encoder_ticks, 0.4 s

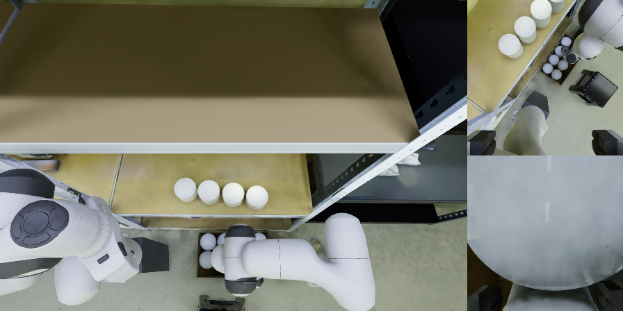R joints 11 98 -1 -104 -4 172 44, 12 -171 -403, 4 -49 -87, 100 9 -1, 78. L joints 8 -77 -3 -154 -2 79 25, 33 224 442, 2 -2 -100, -81 -59 0, 78. Camera -23 -48 1092, 41 0 -91, 2 -100 1
2174,3158,2032,865,2002,4005,2547,78,2145,1173,2013,290,2021,2950,2332,78

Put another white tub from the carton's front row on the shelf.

2182,3172,2031,885,2004,3995,2552,78,2145,1173,2013,290,2021,2950,2332,78
